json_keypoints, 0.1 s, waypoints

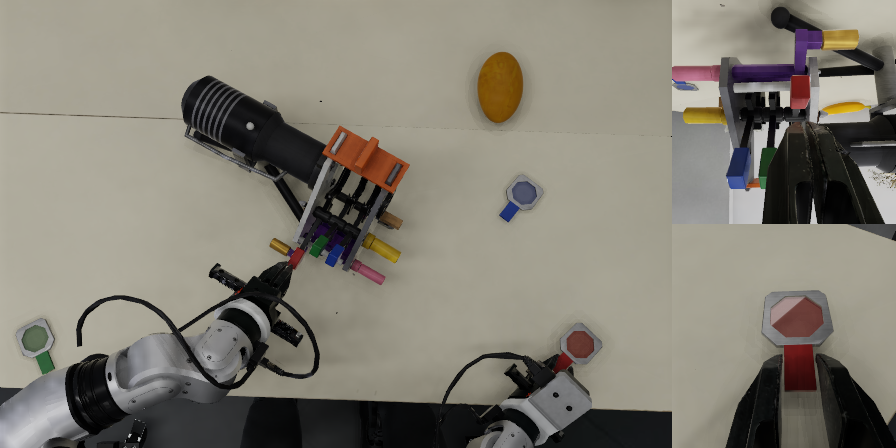R 166 -279 38, 65 -63 -43, -70 -71 0, 16. L 267 77 132, 68 -35 -64, 47 88 3, 0. Camera 144 13 840, 25 1 -97, 3 -100 0
{"right": {"points": [88.6, -202.8, 89.4, 178.8, -265.9, 38.3, 153.5, -291.8, 38.4]}, "left": {"points": [185.3, 118.9, 208.5, 272.2, 86.2, 131.8, 262.8, 68.6, 131.2]}}

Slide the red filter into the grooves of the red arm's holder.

{"right": {"points": [104.9, -208.7, 93.4, 202.7, -271.1, 61.1, 190.7, -287.1, 61.7]}, "left": {"points": [184.9, 118.6, 208.2, 272.0, 86.2, 131.7, 262.6, 68.5, 131.1]}}
